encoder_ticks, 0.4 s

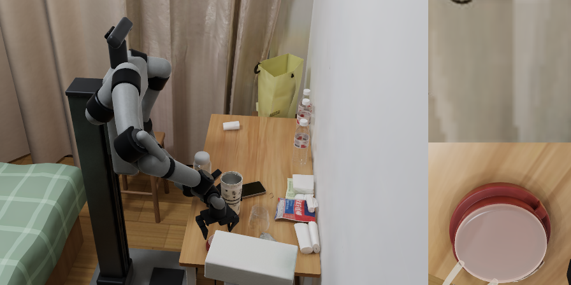R joints -51 63 -82 -100 -24 5 -49, 347 -262 67, 0 1 -100, 87 50 0, 89. L joints 28 8 -32 -89 -16 -24 2, 393 -98 60, 86 -51 -1, -51 -86 0, 70. Camera 474 -1535 1319, -9 82 -56, 99 11 0
1468,2769,1113,911,1780,2102,1491,89,2363,2135,1689,1031,1866,1777,2070,70

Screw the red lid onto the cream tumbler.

1469,2769,1116,911,1780,2104,1491,90,2349,2136,1683,1048,1875,1770,2073,30
